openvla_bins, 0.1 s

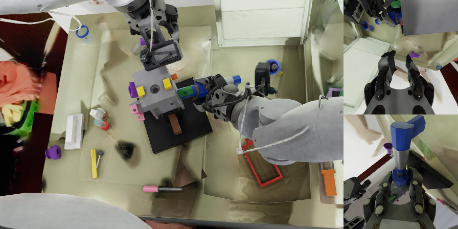R 66 -61 848, -51 -38 77, 14 84 52, 38. L -13 -158 769, 38 31 87, -91 30 29, 24. Camera 847, -23 -33 -92

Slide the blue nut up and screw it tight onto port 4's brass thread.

128 128 128 115 132 126 72 128 128 128 128 128 128 52
